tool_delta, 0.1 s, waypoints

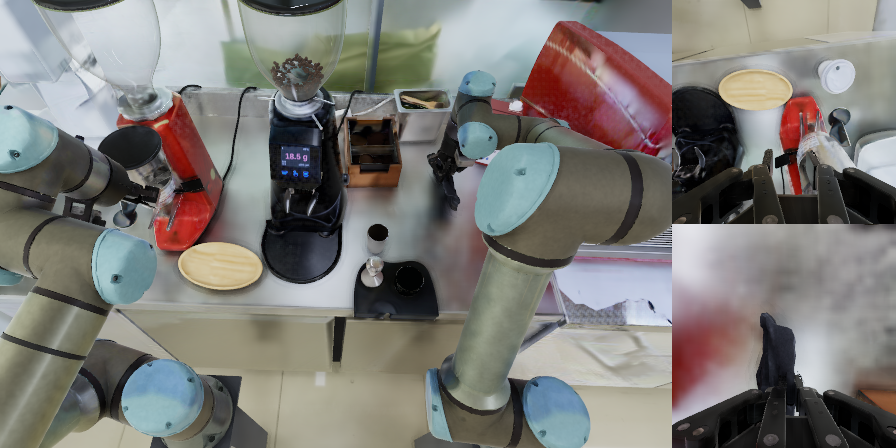R 327 848 730, 0 100 -1, -100 0 -7, 10. L -353 592 444, 0 91 42, -99 -7 14, 38. Camera 934, 2 83 55, 100 -2 0

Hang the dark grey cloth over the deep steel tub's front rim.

R500498495500500500490 L501500500500500500501
